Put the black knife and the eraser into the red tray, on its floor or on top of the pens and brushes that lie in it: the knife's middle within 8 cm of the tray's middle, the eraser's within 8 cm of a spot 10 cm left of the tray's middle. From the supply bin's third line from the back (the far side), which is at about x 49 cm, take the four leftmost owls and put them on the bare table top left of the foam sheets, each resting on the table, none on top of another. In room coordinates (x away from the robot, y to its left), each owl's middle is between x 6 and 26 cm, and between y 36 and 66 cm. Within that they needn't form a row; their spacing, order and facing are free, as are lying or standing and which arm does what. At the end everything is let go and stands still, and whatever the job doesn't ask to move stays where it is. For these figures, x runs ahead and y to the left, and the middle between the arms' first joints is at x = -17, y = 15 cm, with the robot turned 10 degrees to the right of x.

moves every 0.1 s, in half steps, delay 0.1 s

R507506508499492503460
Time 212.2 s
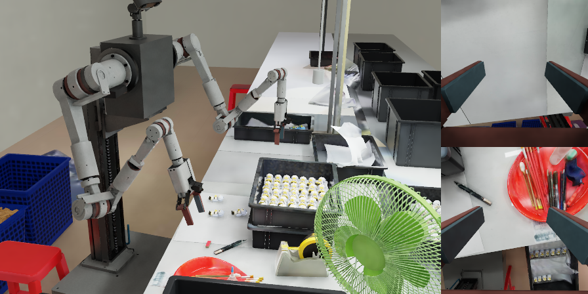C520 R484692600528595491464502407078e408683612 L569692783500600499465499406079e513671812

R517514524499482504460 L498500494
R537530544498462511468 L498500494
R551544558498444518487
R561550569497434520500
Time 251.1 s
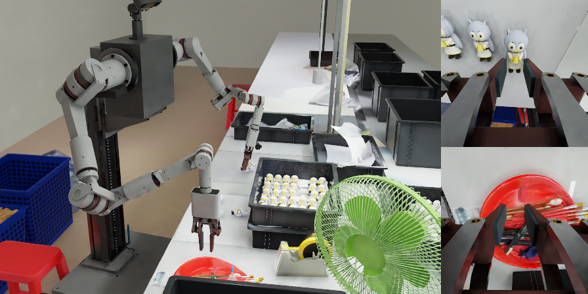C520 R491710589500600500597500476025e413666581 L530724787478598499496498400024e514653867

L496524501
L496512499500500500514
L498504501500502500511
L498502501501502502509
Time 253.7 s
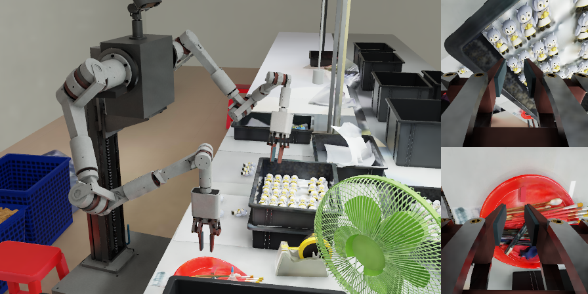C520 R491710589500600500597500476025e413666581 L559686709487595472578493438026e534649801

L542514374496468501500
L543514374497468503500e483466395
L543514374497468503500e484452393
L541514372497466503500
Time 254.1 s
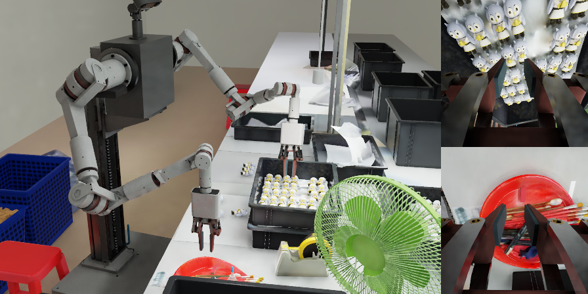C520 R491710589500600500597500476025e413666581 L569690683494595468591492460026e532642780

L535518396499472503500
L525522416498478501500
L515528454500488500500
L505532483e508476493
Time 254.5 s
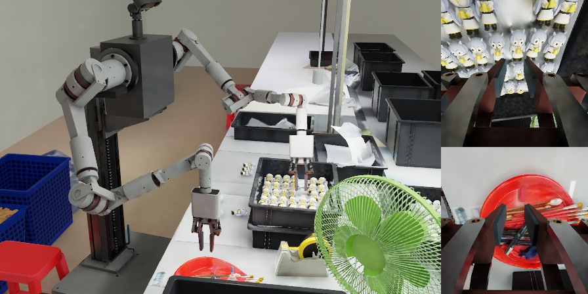C520 R491710589500600500597500476025e413666581 L576695662499594465597493478026e529631763

L501520497e513486506
L506506504
hold
hold
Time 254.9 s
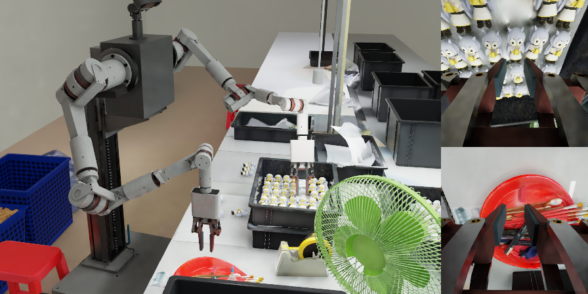C520 R491710589500600500597500476025e413666581 L577698661499594466597493479026e530628762

hold
hold
L501512504
L505524507504498501500
L506528504
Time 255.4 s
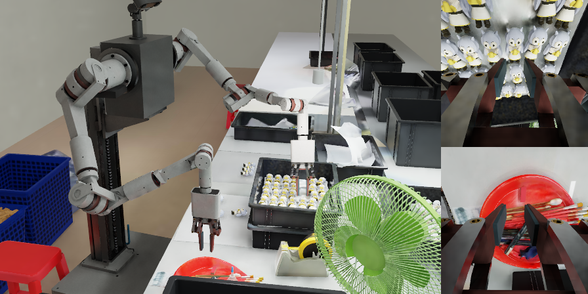C520 R491710589500600500597500476025e413666581 L578700661499594466598493479026e530628762

L503528503
L500520500e510496509
L500516500e512492510
L503512503
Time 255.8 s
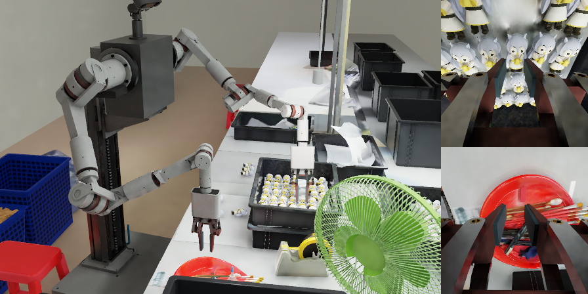C520 R491710589500600500597500476025e413666581 L577705661499594467598494479026e530627761

L503506501
L500502500500500500485
L501502502500500500485
L500500500500500500486
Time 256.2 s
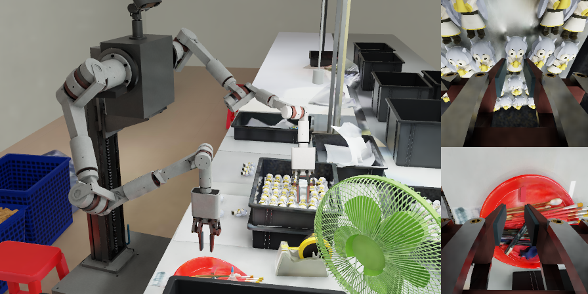C520 R491710589500600500597500476025e413666581 L578706662500595467598493480025e531626761

L500500500500500500486
L500500500500500500486
L500488500
L498476501
L498452501e518486515
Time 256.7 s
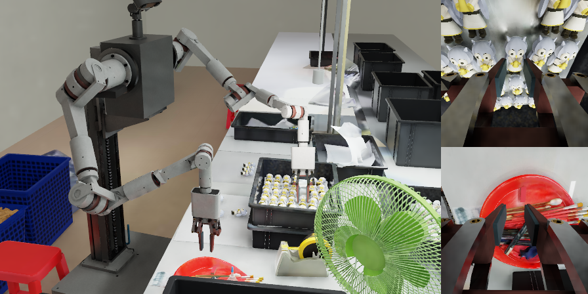C520 R491710589500600500597500476025e413666581 L578705662499595467598493479024e531626762

L500434500e523476515
L504444501
L502462499
L500482500
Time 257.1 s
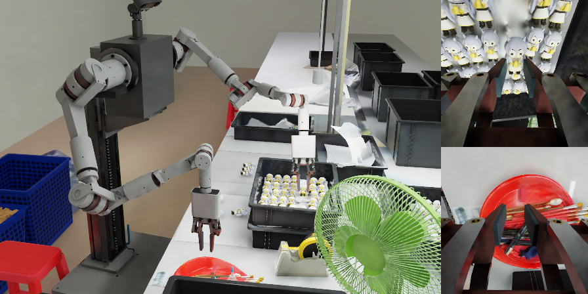C520 R491710589500600500597500476025e413666581 L578693662500595467598493479024e534622764

L499496498
hold
hold
L495496515500504500490
L489492528500508500490
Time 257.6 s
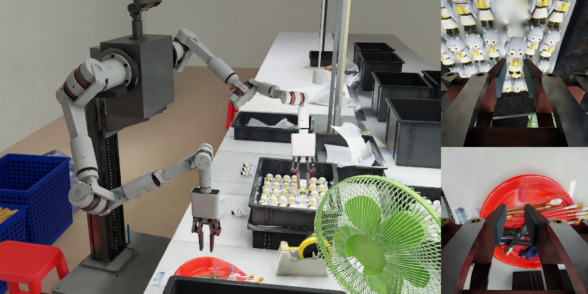C520 R491710589500600500597500476025e413666581 L577692662500594467597493479024e535623765

L479488559500518500490
L463484586500528500490
L459482609500534500490
L454478619500536500490
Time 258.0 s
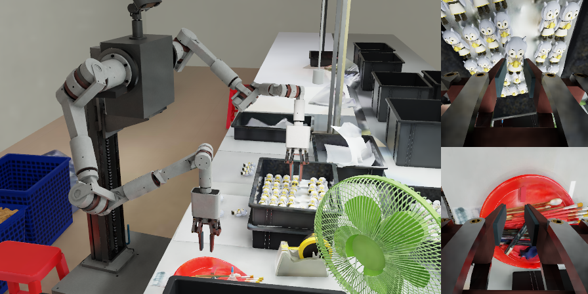C520 R491710589500600500597500476025e413666581 L571688676494594468593493463024e539630779

L455478623500536500490
L453478621500538500490e505538596
L453480621500536500490e499536590
L449482618498536501490
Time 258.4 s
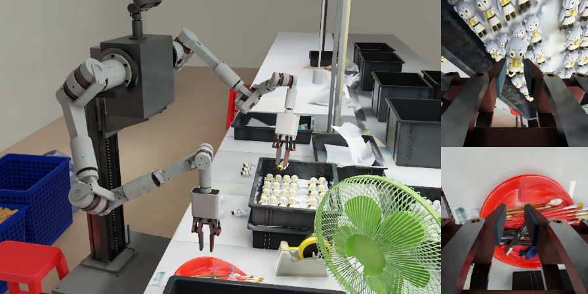C520 R491710589500600500597500476025e413666581 L560683702485595472578494438025e542637801

L451490622500538500490
L453496623502536499490
L451502624500536500490
L451506624500538500490e478522591
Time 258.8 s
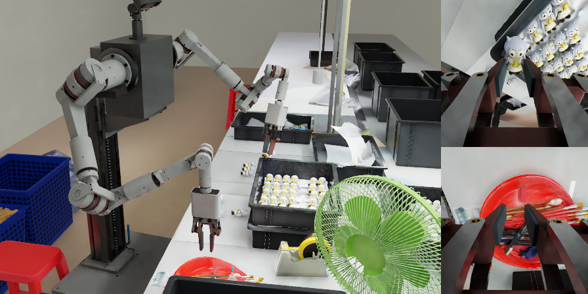C520 R491710589500600500597500476025e413666581 L549681727477595477557494418025e541641820

L454530619502538499490e469528586
L454552608501540502490
L460580600501538502490
L464596590502536499490
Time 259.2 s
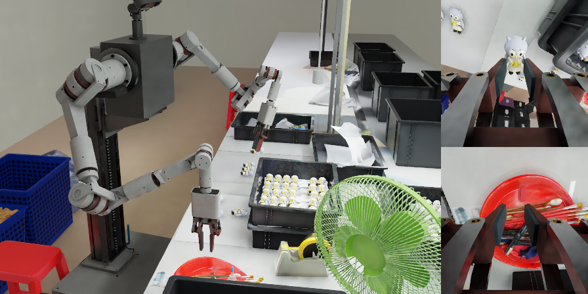C520 R491710589500600500597500476025e413666581 L539689751471594484530493405025e535645839

L463602586503536501490
L464602581503538501490
L471602566503530501490
L475600554501520502490
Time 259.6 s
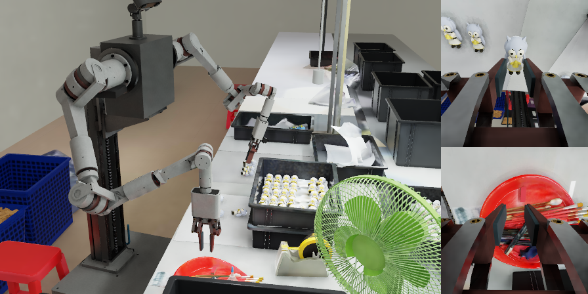C520 R491710589500600500597500476025e413666581 L532710768468595494502494400025e527650852

L484580533501508502490
L489560517e474524505
L495538504e484520497
L496526501
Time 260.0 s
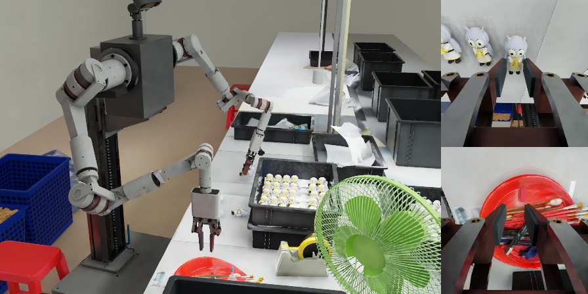C520 R491710589500600500597500476025e413666581 L529725774467594496496495400024e521653857

L500514500500500500514
L500504500500500500511
L500500500500502500509
hold
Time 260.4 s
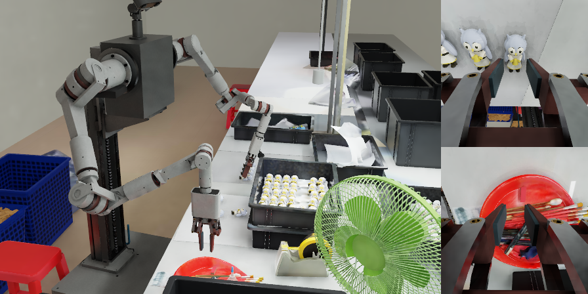C520 R491710589500600500597500476025e413666581 L529727774467594496496495400033e520655857

hold
hold
L500490500
L500478500
L508450497
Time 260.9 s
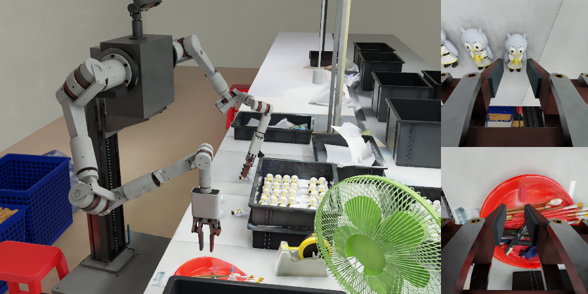C520 R491710589500600500597500476025e413666581 L529726774467594497495495400034e521654856

L514430497
L533428492
L546434492
L540454492
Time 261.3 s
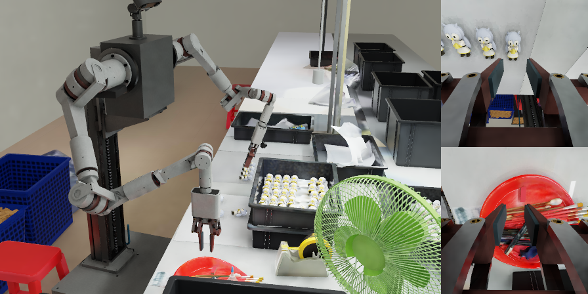C520 R491710589500600500597500476025e413666581 L533713774467594497495495400034e525650855

L525472493
L509488497
L504496499
hold
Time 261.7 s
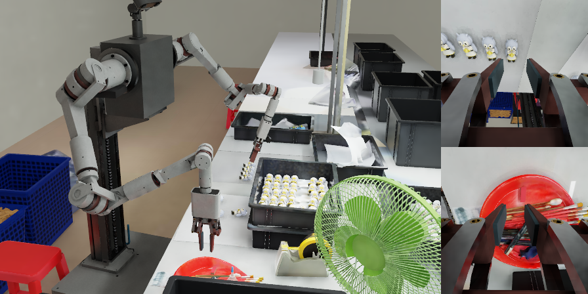C520 R491710589500600500597500476025e413666581 L538708773467594497495495400034e529647853

hold
hold
hold
hold
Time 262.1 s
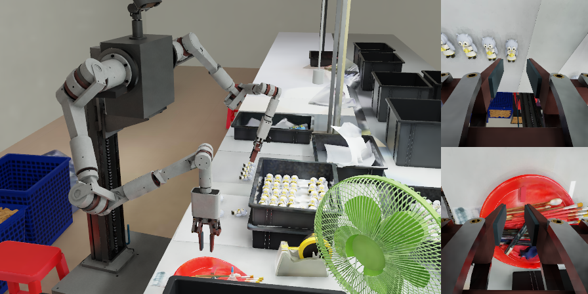C520 R491710589500600500597500476025e413666581 L538708773467594497495495400034e529647853

hold
hold
hold
hold
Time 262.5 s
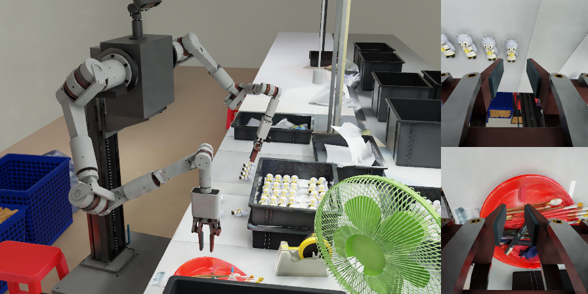C520 R491710589500600500597500476025e413666581 L538708773467594497495495400034e529647853

hold
hold
hold
hold
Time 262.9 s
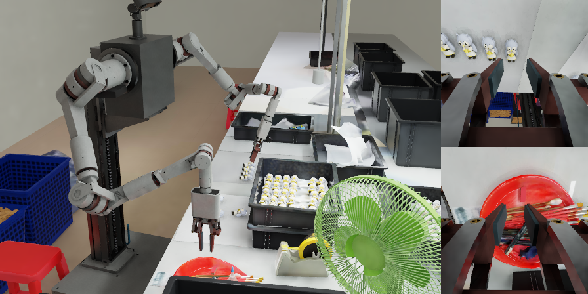C520 R491710589500600500597500476025e413666581 L538708773467594497495495400034e529647853

done
